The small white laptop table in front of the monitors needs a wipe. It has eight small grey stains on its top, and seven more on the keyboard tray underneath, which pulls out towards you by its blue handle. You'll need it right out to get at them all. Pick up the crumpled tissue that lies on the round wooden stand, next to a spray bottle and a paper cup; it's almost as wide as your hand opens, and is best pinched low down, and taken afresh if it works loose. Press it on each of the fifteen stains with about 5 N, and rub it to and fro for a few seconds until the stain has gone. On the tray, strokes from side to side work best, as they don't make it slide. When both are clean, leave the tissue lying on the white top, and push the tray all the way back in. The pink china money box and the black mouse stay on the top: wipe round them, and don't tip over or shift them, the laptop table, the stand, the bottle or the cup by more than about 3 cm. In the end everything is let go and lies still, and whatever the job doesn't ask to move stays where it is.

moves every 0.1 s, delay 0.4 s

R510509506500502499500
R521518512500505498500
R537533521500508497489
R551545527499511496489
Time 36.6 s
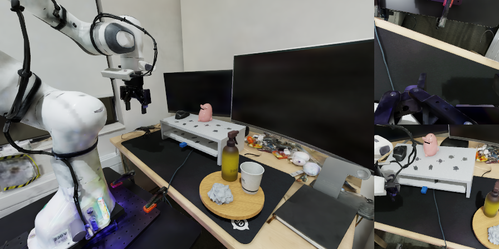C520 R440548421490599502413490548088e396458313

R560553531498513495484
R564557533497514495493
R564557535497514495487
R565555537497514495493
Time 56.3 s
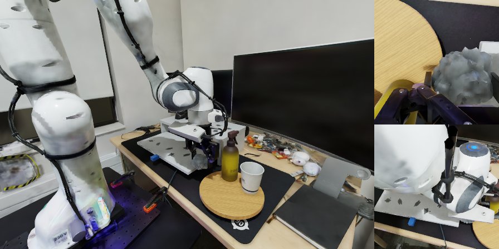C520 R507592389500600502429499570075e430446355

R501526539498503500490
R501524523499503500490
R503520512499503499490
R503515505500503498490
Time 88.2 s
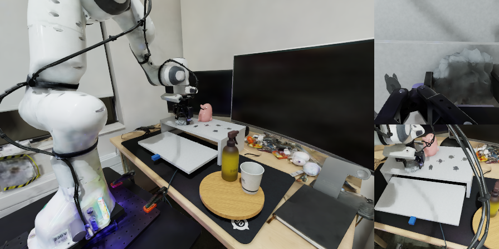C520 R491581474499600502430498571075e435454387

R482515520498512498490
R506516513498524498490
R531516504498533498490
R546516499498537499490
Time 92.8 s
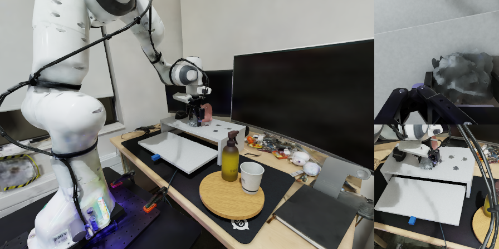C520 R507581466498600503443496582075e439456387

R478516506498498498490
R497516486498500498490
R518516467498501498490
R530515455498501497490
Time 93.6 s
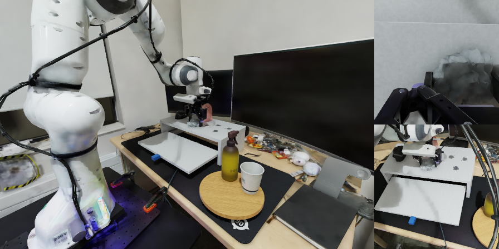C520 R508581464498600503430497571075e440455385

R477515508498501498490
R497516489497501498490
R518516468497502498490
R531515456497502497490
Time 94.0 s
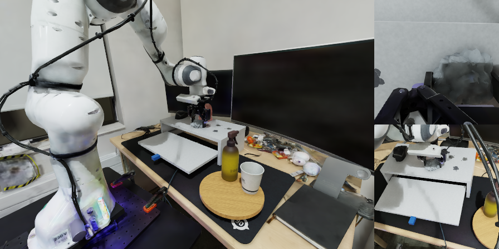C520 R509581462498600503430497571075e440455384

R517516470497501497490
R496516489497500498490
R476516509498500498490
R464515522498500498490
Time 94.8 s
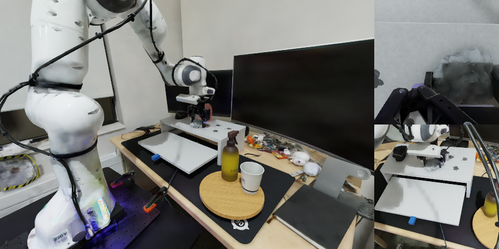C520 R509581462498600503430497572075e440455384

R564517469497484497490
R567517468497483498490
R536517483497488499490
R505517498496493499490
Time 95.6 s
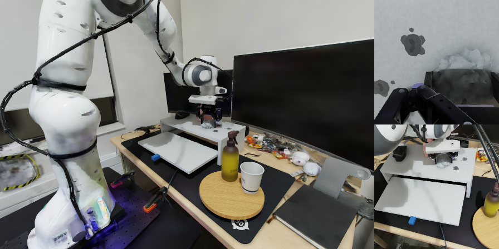C520 R525581458500600503416498553075e446458385

R521516476496502499490
R537516466496502499490
R520516477496501499490
R496516492496501500490
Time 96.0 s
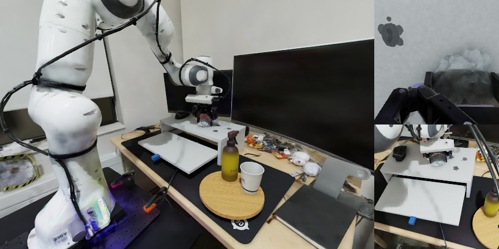C520 R520581463500600504414498550075e445458387

R486516500496500500490
R485515502496500500490
R486515500496501500490
R488515498496501500490
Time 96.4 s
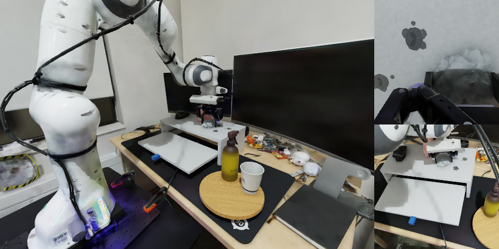C520 R525581459500600503414498552075e447458386

R490515496497501500490
R491515495497502500490
R491515495497502500490
R491515495497502500490
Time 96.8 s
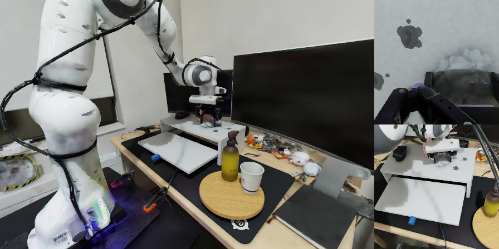C520 R524581460500600503414498550075e446458386

R477515503497502500490
R463515511497502500490
R478515502496502500490
R496516489496502500490
R518516474496502500490
R533516465496502499490
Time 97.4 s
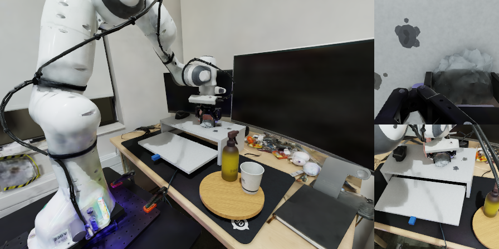C520 R524581460500600503414498550075e446458386

R517516475496501499490
R494516490496501500490
R471516507496500500490
R457515516496500500490
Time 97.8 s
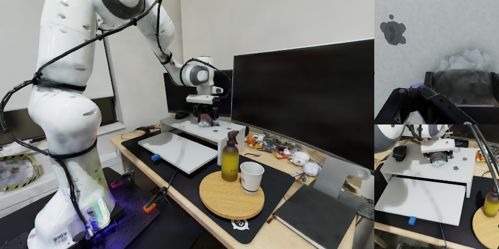C520 R522581462500600504414498551075e446458387

R480516510496496500490
R509516499496491500490
R539517487496488499490
R560516483496485499490
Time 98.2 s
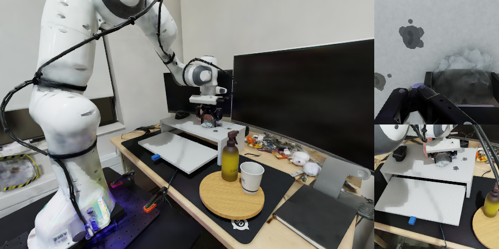C520 R524581461500600504414498551075e447459386

R572517482497484499490
R576518485497484499490
R542518494497488499490
R507518503497493500490
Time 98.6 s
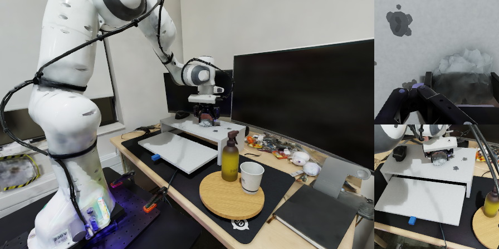C520 R524581463500600503410498543075e448460388

R475518510497497500490
R457517514497498500490
R475517506497499499490
R498517495497501499490
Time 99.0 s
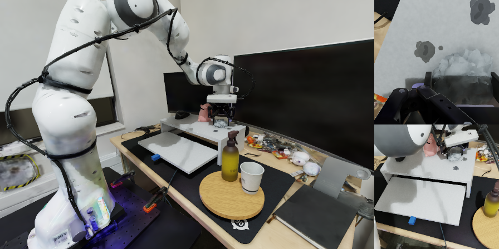C520 R541581459500600503405499530075e455465389

R522517484497502499490
R540517479497502499490
R521517485497502499490
R497517494497501499490
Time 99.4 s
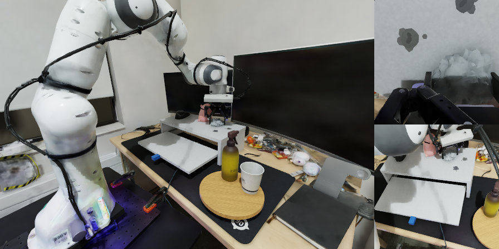C520 R537581463499600503403498526075e455465390

R470517503497500499490
R453516508497500499490
R471516502497500499490
R496517493497501499490
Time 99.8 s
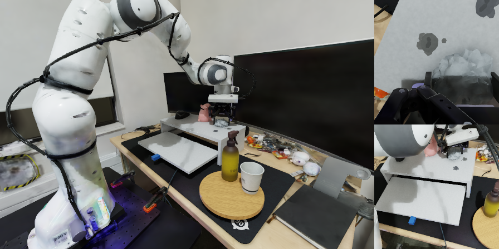C520 R542581460500600503404499528075e456466390

R522517483497502498490
R540517478497502498490
R522517484497502498490
R497517493497501499490
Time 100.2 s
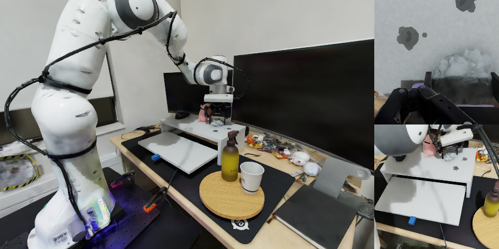C520 R537581464499600503403498526075e455465391

R471517502497500499490
R454516507497500499490
R472516491497511499490
R495516472497521499490
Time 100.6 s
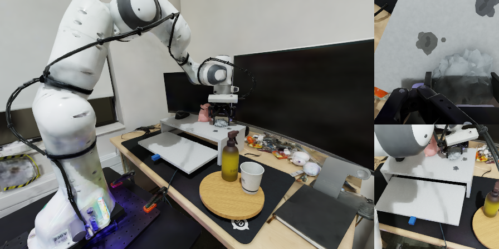C520 R542581461500600503404499527075e457466390

R521517454497530499490
R538516442497534499490
R547517436497536500490
R550517437497536500490
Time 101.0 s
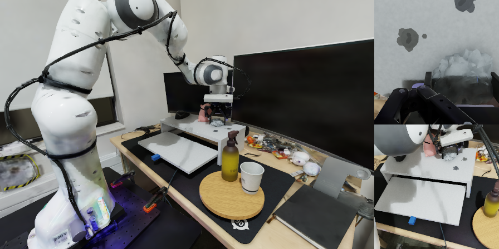C520 R537581463499600503405498530075e455465390

R526518463497527500490
R502518491496517500490
R478518516496509500490
R466517529496505500490
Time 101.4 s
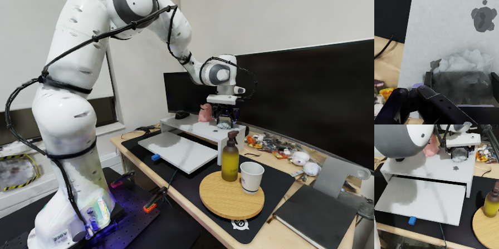C520 R547581451500600503418498558075e456465388

R480517513496503500490
R498517491496503500490
R506518481496503500490
R507517479496503500490
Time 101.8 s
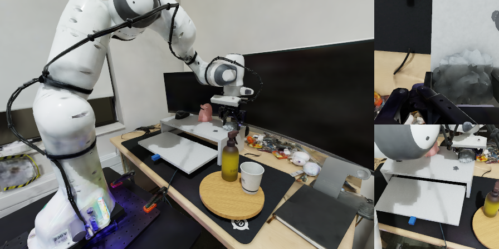C520 R551581447500600504429497570075e458465387

R505517481496502500490
R503517484496502500490
R502517486496502500490
R502517486496501500490
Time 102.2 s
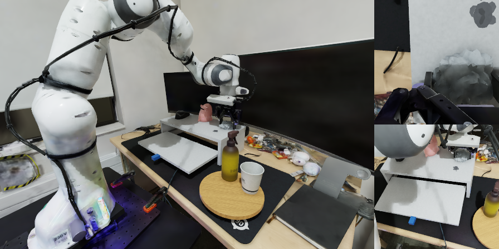C520 R548581450500600504429497571075e457465389

R502517486496501500490
R502517486496501500490
R513517475496501500490
R524517464496501500490
R512517476496501500490
R495518494496501500490
R477517514496501500490
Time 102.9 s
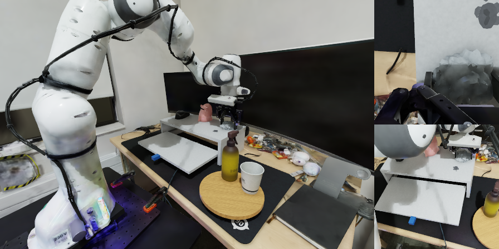C520 R549581449500600504430497571075e457465388

R465517527496501500490
R478517512496501500490
R496517491496502500490
R515517469496502500490
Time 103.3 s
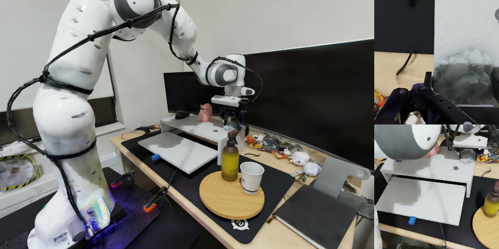C520 R552581445500600504430497571075e458466387

R528517456496502500490
R513517471496502500490
R495517492496501500490
R475517514496501500490
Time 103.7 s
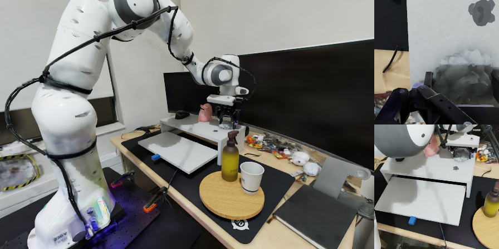C520 R548581451500600504429497571075e457466389

R463516528496500500490
R447516516496501500490
R436516499496501500490
R428516479496502500490
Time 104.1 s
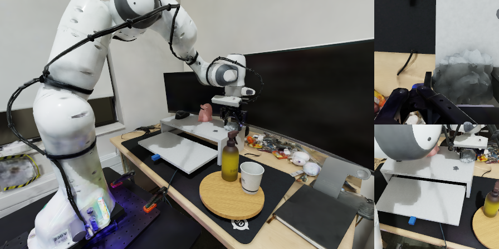C520 R553581445500600504430498572075e458466387

R423515466496502500490
R446515456496502500490
R471516450496502500490
R497516446496502500490
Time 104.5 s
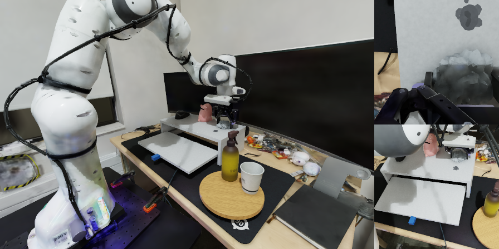C520 R545581453500600504429497571075e455464389

R515516443496502499490
R504516464496501499490
R487516487496501499490
R469516509496500499490
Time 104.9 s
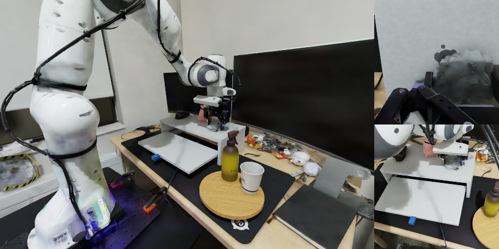C520 R532581447500600504430497571075e448458383

R458515521496500499490
R472516506496500499490
R491516486497501499490
R512516465497502499490
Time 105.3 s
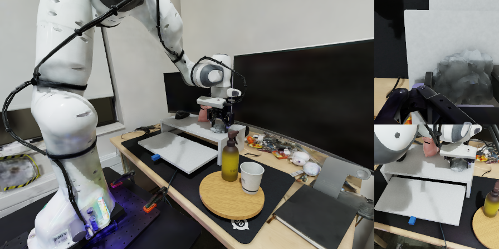C520 R535581440499600503431497572075e448457381

R524516452497502499490
R510516467497501499490
R491516488497501499490
R472516511497500499490
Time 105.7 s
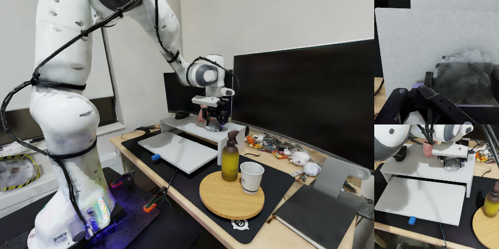C520 R530581445499600503430497571075e447456382

R460515525
R474516509497501499490
R493516488497501499490
R513516466497502499490
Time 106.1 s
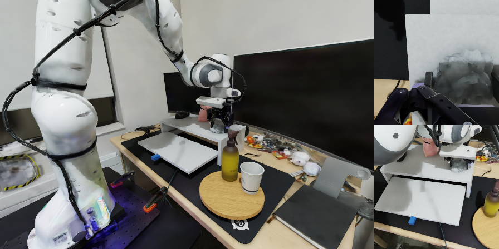C520 R534581440500600503430498572075e448456380

R526516454497502499490
R512516468497501499490
R493516489497501499490
R471516509497501499490
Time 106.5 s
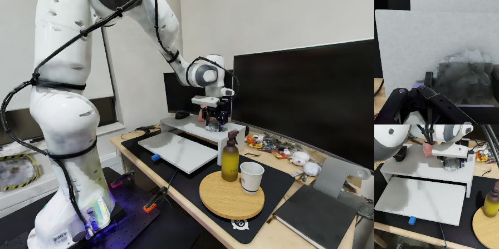C520 R530581445499600503430497571075e446456382

R458515520497500499490
R448515525497501499490
R443515525497501499490
R442515522497501499490
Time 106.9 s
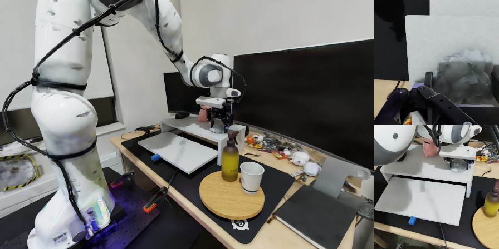C520 R534581439499600503430498572075e447456380

R443515519497501499490
R457515509497502498490
R471515499497502498490
R483515492497502498490
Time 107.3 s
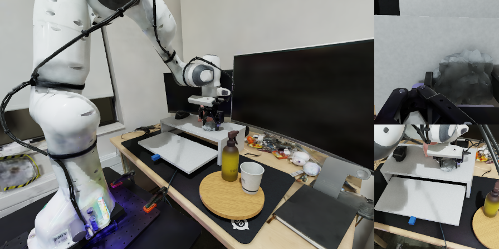C520 R523581449499600503430497571075e444455382

R489515489497502498490
R489514488497502498490
R489514488497502498490
R489514488497501498490
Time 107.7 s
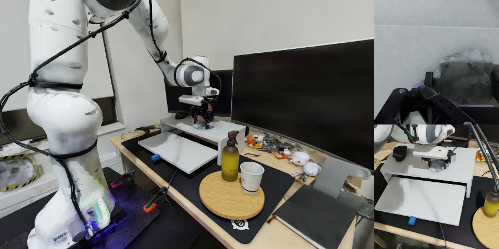C520 R514581456499600503430497571075e441454382

R489514488497501498490
R492506491497501498514
R494497493497501498513
R494482493497501498513
R495466493497501498507
R492452490497502498500
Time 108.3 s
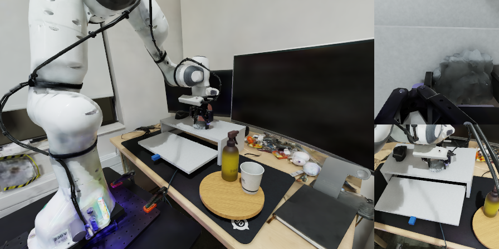C520 R514581456499600503430497571075e441454382

R489443487497502498500
R473459477496502499486
R459477467495502500486
R443500456494502500475
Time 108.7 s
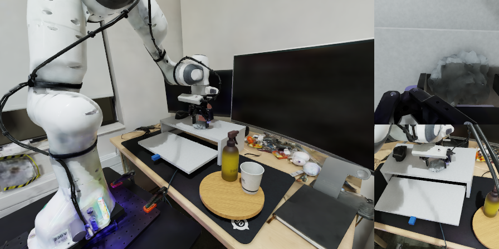C520 R513578456498600503429497571088e440453380

R433515448493502501485
R427521444493502501472
R426521443494502500482
R427520444496501499476
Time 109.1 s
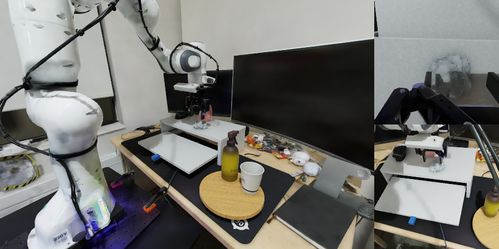C520 R508567453496600502429496571074e435450374

R428520446497501499485
R429520446497501499473
R429520447498502499483
R433521450498502498474
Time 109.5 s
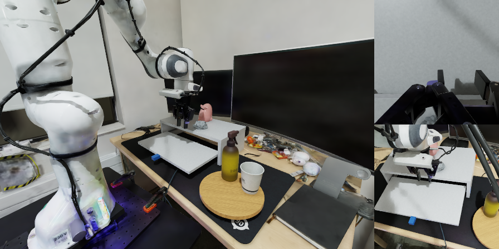C520 R489573441490599494430497571046e428447366

R435522453499502498481
R447528462500502498485
R457534471501502498494
R473544482502503498495
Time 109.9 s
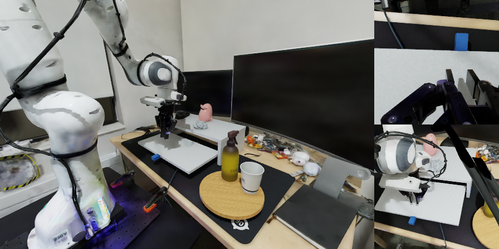C520 R465581425485598487429498571020e420445354

R485553490502503498500
R493550496501503498500
R496546499
R498531501
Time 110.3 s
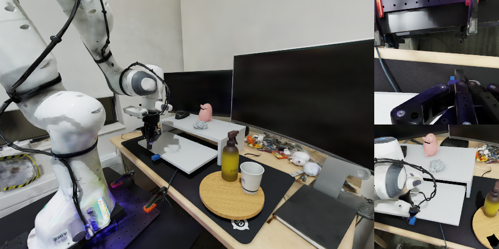C520 R450589414484598485429500570000e415445349

R499519502
R500508504
R500502505
R499500504
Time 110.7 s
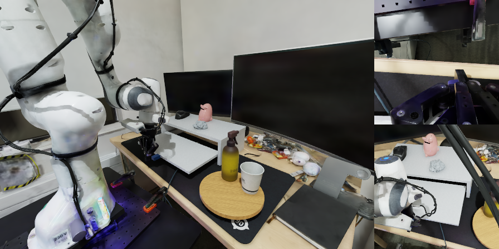C520 R448601412485598486430500571000e420445358

R499500503
R498500502
R499501500
R499501498
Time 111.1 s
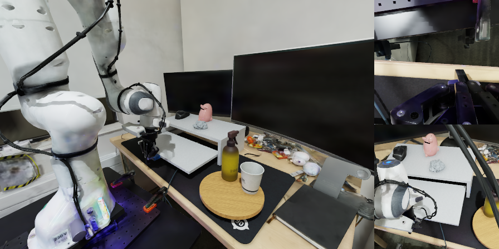C520 R448605412485598485430500572000e423446363

R499501497
R499500497
hold
hold
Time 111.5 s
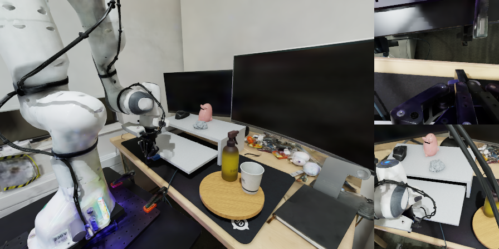C520 R448605413486598486430500571000e423446363

hold
hold
R507499507
R514499514
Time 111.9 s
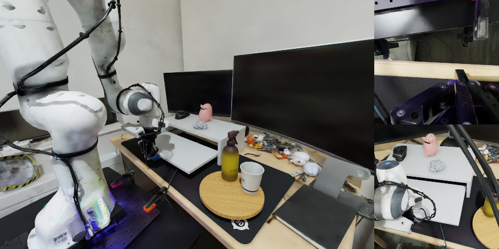C520 R447605412486598486431500572000e423446363

R522499522
R529500527501499499500
R538502533501499498500
R546504540502498497500
R555504548504498495500
R562504553505497494500
R565504555506497493500
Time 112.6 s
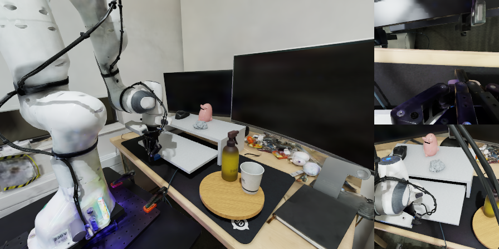C520 R451604417487598489432499573000e424446365

R566505555505497492500
R565505553505497492500
R563505552505497492500
R555505544504497494500
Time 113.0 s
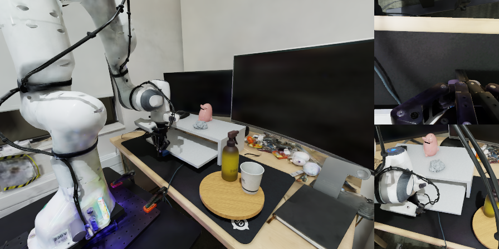C520 R462603428490599493433499574000e428448371

R547505536503496495500
R536505525502496496500
R527505516501496497500
R520505510501497498500
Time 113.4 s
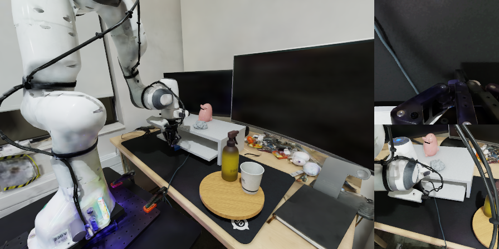C520 R475603440496600498433499574000e433451379

R517505507500497498500
R516505506500497498500
R516505506500497498500
R515505505500497499500
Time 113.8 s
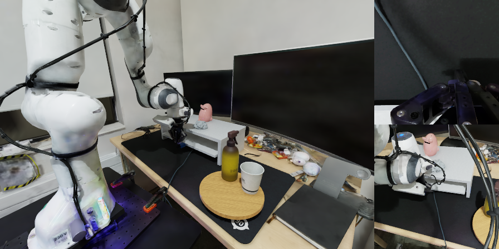C520 R481603446499600500433499574000e435453383

R511504504
R508503503
R506501504
R506500505
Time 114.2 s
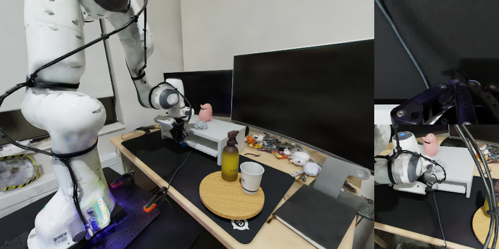C520 R483604447500600500432500573000e436453384

R506500505
R506500505
R497494497500499499516
R489489488500500499516
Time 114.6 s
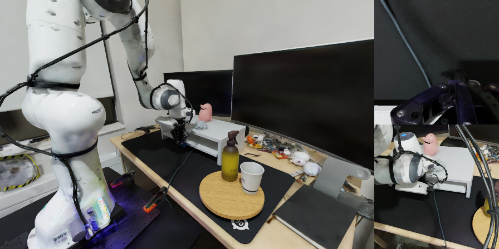C520 R484605447500600500431500572000e437454384

R480472480501500499540
R471454472501501500530
R466437468500501501540
R464426466499501502540
